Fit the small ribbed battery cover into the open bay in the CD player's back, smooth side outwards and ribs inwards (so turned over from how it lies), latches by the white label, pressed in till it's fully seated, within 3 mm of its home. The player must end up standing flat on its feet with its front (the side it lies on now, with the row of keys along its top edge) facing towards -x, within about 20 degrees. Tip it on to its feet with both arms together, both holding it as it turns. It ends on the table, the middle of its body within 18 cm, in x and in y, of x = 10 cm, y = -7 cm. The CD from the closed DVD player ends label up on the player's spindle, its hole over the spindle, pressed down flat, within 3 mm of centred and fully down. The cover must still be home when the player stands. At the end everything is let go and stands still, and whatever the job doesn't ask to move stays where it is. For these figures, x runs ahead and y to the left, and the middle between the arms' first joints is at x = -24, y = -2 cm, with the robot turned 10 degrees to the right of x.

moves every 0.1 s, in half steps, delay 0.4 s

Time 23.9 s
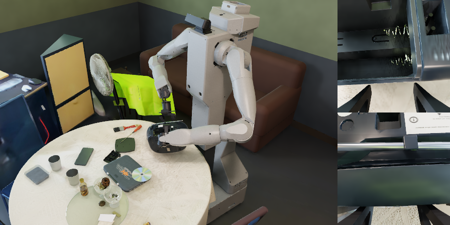C534 R503804649510580441403521512053e483758788 L502811617516569571599489488051e600754571

R460464453483528508500 L453468562515522506500
R463464458485522507500 L466468567517516504500
R469470464487512505500e495508479 L478476565518508502500e458480498
R471476468487508505500e489500485 L484484562516504501500e465472491
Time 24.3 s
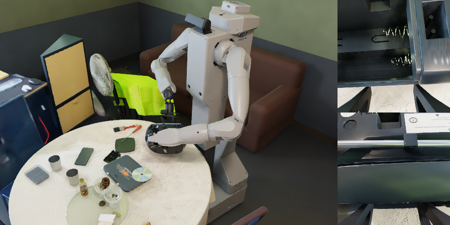C534 R503804645497579439408521532053e487764785 L496811613531569565594489467051e585750570

R474482475489504505500 L483486554513500502500
R479490481492502504500 L484490552513500502500
R486500488496502502500 L486494546512498501500e477482494
R492508494499500502500 L485498540508498503500e475472490
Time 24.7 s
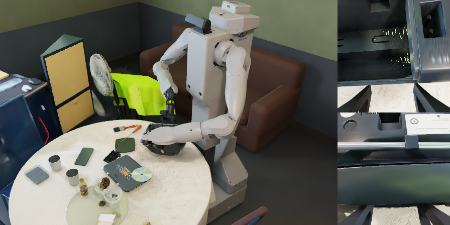C534 R502804643491579439411521540053e491767783 L492810612536570561591489459051e577746569

R499518502503500499500 L482498529505498506500
R504526508506498499500 L484502520504498505500
R506524516507498497500 L483502510
R504520519 L483500503503498502500e478474493
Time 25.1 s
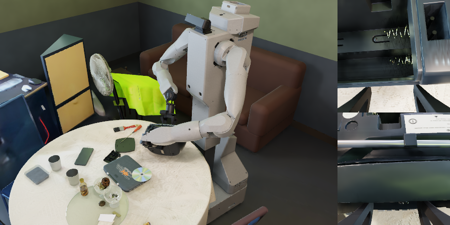C534 R502804642491578438411521539053e490766783 L492811611537570561591488459051e575742567

R504512519 L485498494e477466487
R496506519e488484514 L482492483
R490500518e485482514 L475486483
R485492514 L483494489
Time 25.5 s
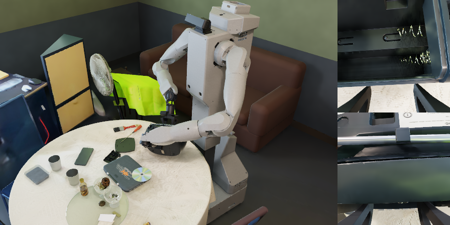C534 R503806643493579439410522539053e490766783 L491812613535570563591490460051e573739565

R494496515 L488498492e485484497
R499498516 L491500492e486484495
R497500515 L491498492
R494502508 L486490495
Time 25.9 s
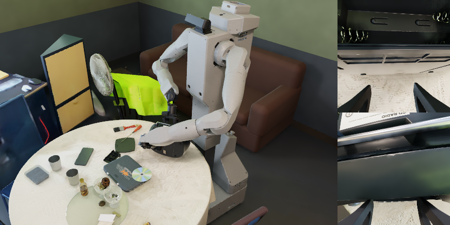C534 R505807646493580440411522539053e490765785 L488812610534570563592491461051e571735564

R492500504 L490492500
R493500503 L495496504
R493500503 L497498505
R493500503
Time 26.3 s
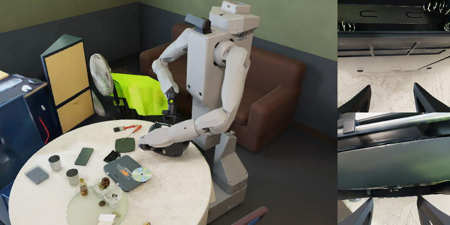C534 R505807648494580440411522539053e489763787 L488813608535570563591490460051e569734564

R494500501
hold
hold
hold
